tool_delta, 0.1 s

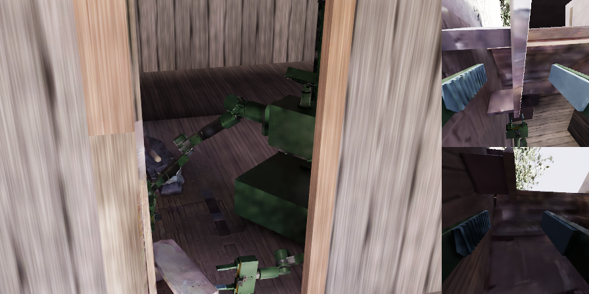R -325 1382 2012, 6 -8 -99, 2 -100 8, 71. L -9 1394 1674, -95 -12 -29, 10 -99 8, 86. Base. Camera 1512, 0 44 90, 100 0 0

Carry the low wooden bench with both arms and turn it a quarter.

R497501556501518492501 L500500500500500500500 B500500502
